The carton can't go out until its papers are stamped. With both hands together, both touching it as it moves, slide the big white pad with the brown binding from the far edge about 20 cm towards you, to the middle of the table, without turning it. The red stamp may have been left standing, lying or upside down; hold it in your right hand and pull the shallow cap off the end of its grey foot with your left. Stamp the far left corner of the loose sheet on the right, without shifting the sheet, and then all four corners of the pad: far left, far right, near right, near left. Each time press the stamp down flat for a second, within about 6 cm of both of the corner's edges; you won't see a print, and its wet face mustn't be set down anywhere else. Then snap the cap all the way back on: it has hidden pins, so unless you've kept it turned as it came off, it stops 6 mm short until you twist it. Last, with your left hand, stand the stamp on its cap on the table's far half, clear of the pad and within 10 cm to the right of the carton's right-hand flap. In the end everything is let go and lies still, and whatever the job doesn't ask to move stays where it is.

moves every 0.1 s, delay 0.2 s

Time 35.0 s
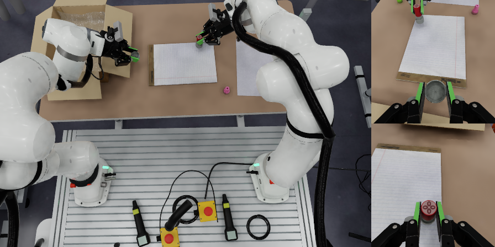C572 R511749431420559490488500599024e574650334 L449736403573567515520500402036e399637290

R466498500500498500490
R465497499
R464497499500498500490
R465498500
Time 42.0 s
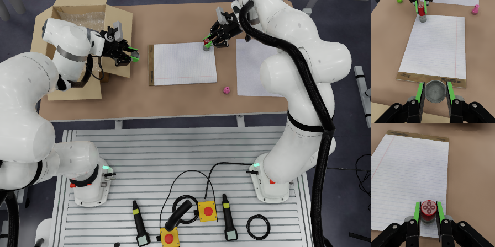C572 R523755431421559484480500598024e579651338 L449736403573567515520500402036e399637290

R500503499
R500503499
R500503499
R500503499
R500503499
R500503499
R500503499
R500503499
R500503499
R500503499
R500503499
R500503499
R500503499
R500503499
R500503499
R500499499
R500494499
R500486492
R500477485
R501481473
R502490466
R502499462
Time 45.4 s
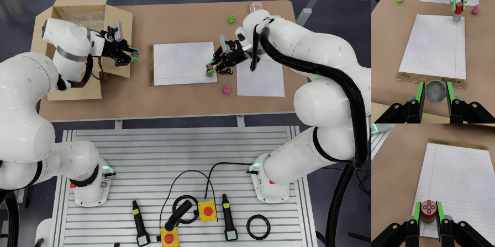C572 R525752395421559484480500598024e592638313 L449736403573567515520500402036e399637290

R499504499
R499503499
R499503499
R499505499
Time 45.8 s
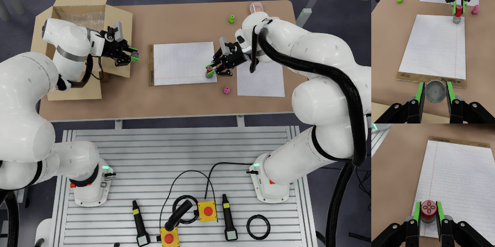C572 R525755395421559484480500598024e591638314 L449736403573567515520500402036e399637290

R499503500
R500504499
R500503499
R500503499
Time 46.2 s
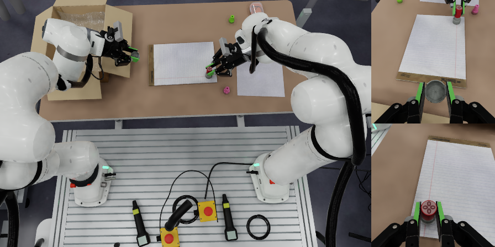C572 R525755395421559484480500598024e591639314 L449736403573567515520500402036e399637290

R500503499
R500503499
R500503499
R500503499
R500503499
R500503499
R500503499
R500503499
R500503499
R500503499
R500503499
R500503499
R500503499
R500503499
R500499499
R500494499
R493486499
R486477499
R475482498
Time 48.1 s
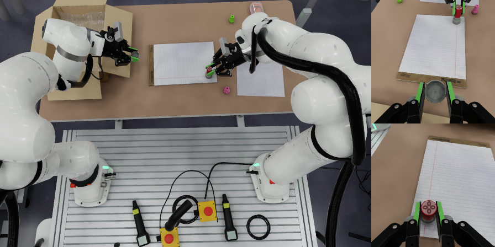C572 R523752395421559484480500598024e591638313 L449736403573567515520500402036e399637290

R469491498
R464499498
R464499500
R465498500
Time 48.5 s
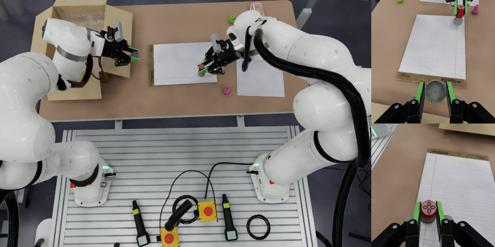C572 R510749394421559484480500598024e589638312 L449736403573567515520500402036e399637290

R465498500
R464498500
R464499500
R464499501
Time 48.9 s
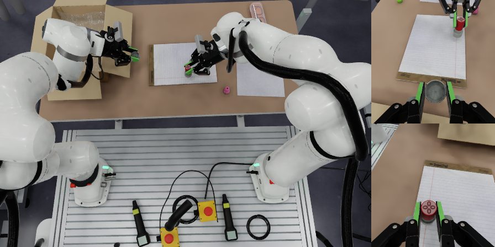C572 R498749393421559484480500598024e585639314 L449736403573567515520500402036e399637290

R464498500
R464498500
R464498500
R466499501
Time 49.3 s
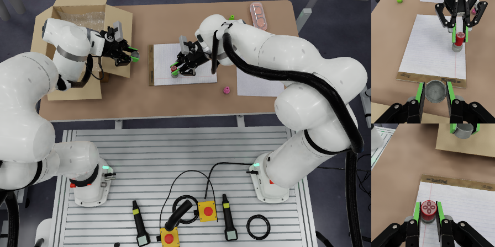C572 R483749393421559484480500598024e579641317 L449736403573567515520500402036e399637290

R471499501
R480499501
R486502500
R488505500
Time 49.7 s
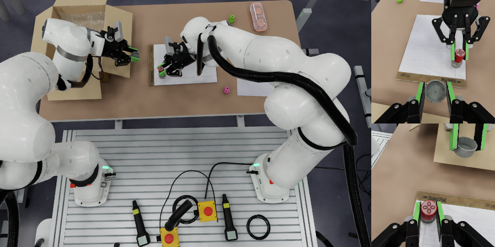C572 R470750392421559484480500598024e573644320 L449736403573567515520500402036e399637290

R489506500
R493505501
R498504500
R500505500
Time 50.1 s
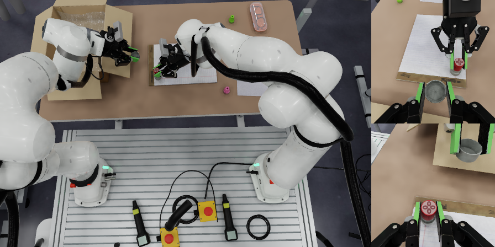C572 R467753392421559484480500598024e570645321 L449736403573567515520500402036e399637290

R500503500
R499503500
R499503500
R499504500
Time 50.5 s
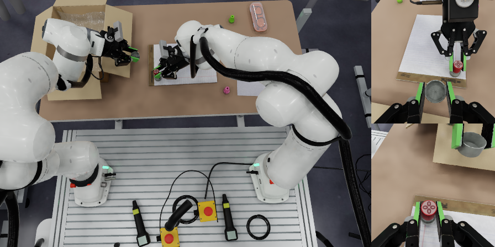C572 R467755392421559484480500598024e569646322 L449736403573567515520500402036e399637290

R500504500
R500505500
R500505500
R500505500
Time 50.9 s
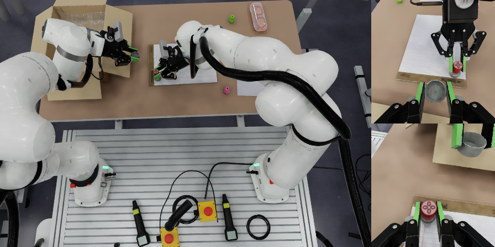C572 R467755392421559484480500598024e570646322 L449736403573567515520500402036e399637290

R501505500
R501505500
R501504500
R501504500
R501505500
R501505500
R501504500
R501504500
R501504500
R501505500
R501504500
R501504500
R501504500
R501504500
R501501500
R501497500
R505490502 L501500500
R509483504500500501490 L502501501
R518479508 L511503502
R526482510499500503490 L520505504
R530485513499500504490 L530507506
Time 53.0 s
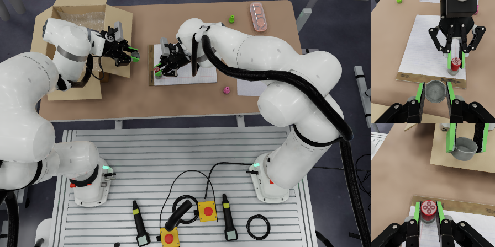C572 R470750395420558485481499598024e572645321 L450737403573567514520500402036e399637291

R530484513499499504490 L533508507
R530484513499499504490 L535508507
R529483513499499504490 L535508507
R530484513499499504490 L534507507
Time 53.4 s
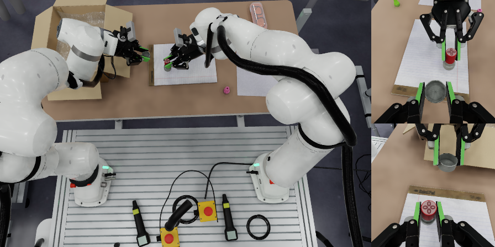C572 R482745401417554484481500598024e577643321 L463740405573567514519500402036e400637297

R530485513499499503490 L534508507
R529484513499499503490 L534508507
R529484513500499504490 L535508507
R529484513500499504490 L534507507
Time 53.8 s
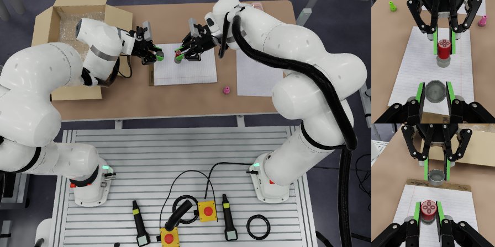C572 R494739408415549484481500598024e582642322 L477743408573567514519500402036e402638305

R529485513499500504490 L534508507
R521487510 L534507507
R515491506 L533506507
R506495502 L520503505
